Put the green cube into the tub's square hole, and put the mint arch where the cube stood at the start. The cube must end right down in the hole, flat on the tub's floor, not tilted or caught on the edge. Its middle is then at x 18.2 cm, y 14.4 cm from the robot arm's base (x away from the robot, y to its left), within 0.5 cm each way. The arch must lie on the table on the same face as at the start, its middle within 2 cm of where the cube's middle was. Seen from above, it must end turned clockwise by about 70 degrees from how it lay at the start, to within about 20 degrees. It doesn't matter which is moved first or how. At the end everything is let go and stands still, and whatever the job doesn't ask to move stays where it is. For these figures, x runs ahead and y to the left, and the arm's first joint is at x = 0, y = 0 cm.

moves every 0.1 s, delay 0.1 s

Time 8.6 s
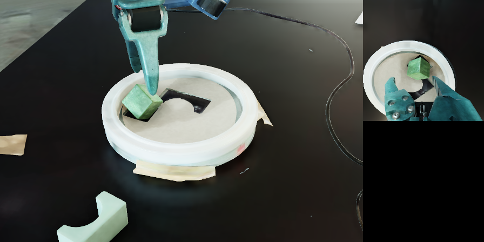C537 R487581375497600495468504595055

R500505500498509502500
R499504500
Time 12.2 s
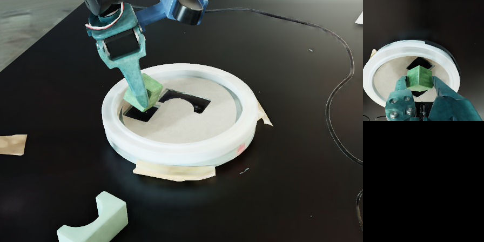C537 R487585374528596511474496597038

R496500500505496487490
R498500500503498494490
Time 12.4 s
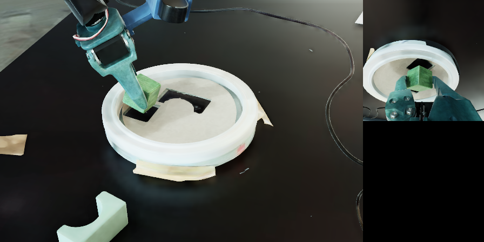C537 R486585373538591516471495596038

R498500501
R499500502
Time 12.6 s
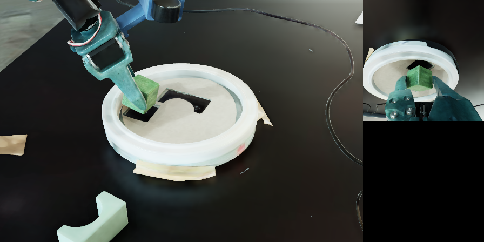C537 R486585373541590518470495595038

R499500501
hold
hold
R499499502
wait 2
R499504501501499498490
R498507501501498497490
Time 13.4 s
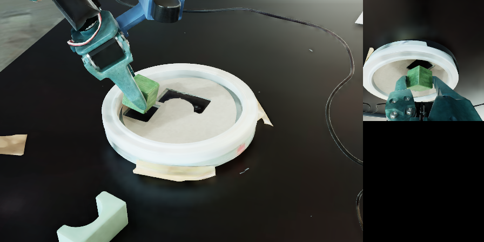C537 R486585373541589518470494595038

R497507500
R498505501
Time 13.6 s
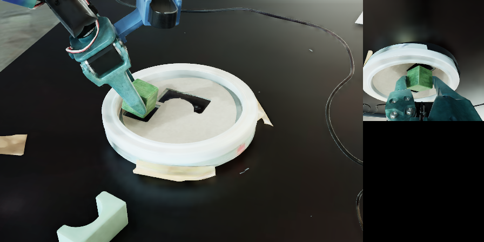C537 R486586373542589519470494595038

R499505501
R500505501
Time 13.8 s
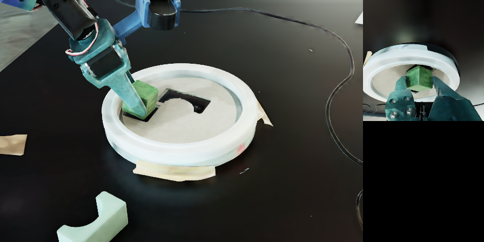C537 R486587373544588519470494595038

R502504502
R502504502501499497490
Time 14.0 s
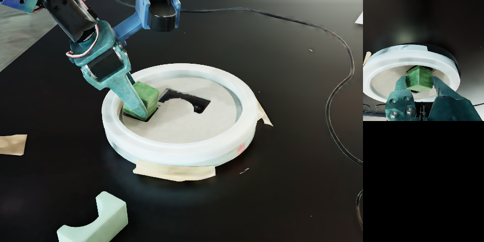C537 R486587373544588519470494595038

R500505500503499494490
R500504501505499490490
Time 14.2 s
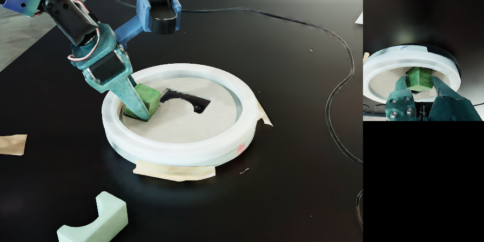C537 R487588373546586520470494595038

R499504501506499489490
R498504501503499494490
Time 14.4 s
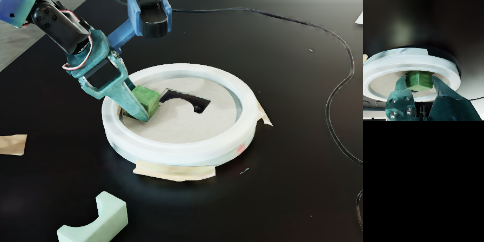C537 R487588373553581524469492595038

R497506500
R498505500
